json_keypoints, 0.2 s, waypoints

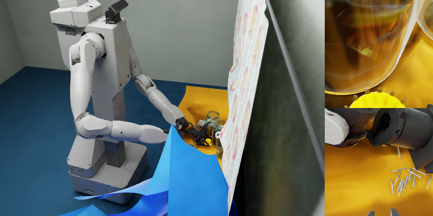R 563 -146 148, 14 81 -57, 99 -17 -1, 11. L 725 1 17, 86 4 -51, 5 -100 0, 68. Base. Camera 889 -1491 1303, -26 78 -56, 95 31 0
{"right": {"points": [547.0, -242.7, 217.0, 548.1, -143.0, 148.5, 578.7, -148.2, 148.3]}, "left": {"points": [622.0, -3.7, 78.1, 727.4, -42.4, 17.2, 722.9, 45.3, 16.9]}, "base": [0.0, 0.0, 0.000]}

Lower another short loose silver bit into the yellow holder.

{"right": {"points": [547.1, -242.6, 216.8, 548.4, -142.9, 148.4, 578.3, -147.9, 148.3]}, "left": {"points": [621.8, -3.1, 77.7, 727.5, -44.7, 17.0, 722.8, 48.4, 16.6]}}
